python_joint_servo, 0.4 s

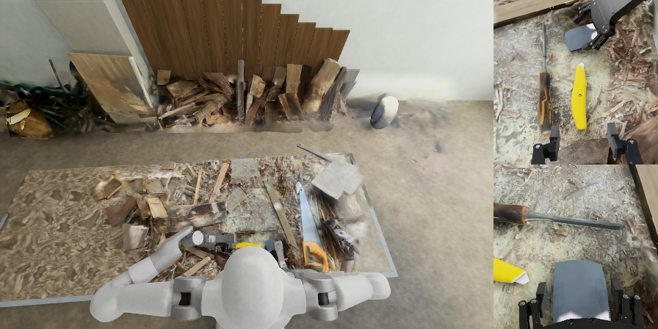R joints 10 58 -96 -125 46 -9 -63, 201 -127 36, 71 20 -68, 27 -96 0, 70. L joints -2 77 33 -137 -30 30 -39, 209 100 179, 3 -64 -76, -100 -5 0, 53. Camera 69 23 1331, 47 0 -88, -1 -100 0
right.servo_j([0.170, 1.012, -1.684, -2.174, 0.808, -0.159, -1.105])
right.gripper.move(0.070)
left.servo_j([-0.037, 1.350, 0.568, -2.387, -0.515, 0.525, -0.689])
left.gripper.move(0.053)

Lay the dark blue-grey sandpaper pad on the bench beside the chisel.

right.servo_j([0.119, 1.088, -1.617, -2.319, 0.790, -0.082, -1.133])
right.gripper.move(0.071)
left.gripper.move(0.054)
